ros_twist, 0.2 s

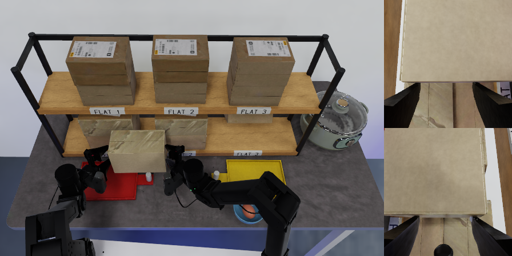R 348 58 158, 78 59 -21, 25 2 97, 66. L 340 271 158, 87 -47 -13, -16 -1 -99, 65. Camera -246 -16 1084, 61 -1 -79, 2 -100 2

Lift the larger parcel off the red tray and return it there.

right_twist: {linear: {x: -0.038, y: 0.142, z: -0.009}, angular: {x: 0.00, y: 0.00, z: 0.00}}
right_gripper: {position: 0.066}
left_twist: {linear: {x: -0.033, y: 0.139, z: -0.013}, angular: {x: 0.03, y: 0.02, z: 0.11}}
left_gripper: {position: 0.066}
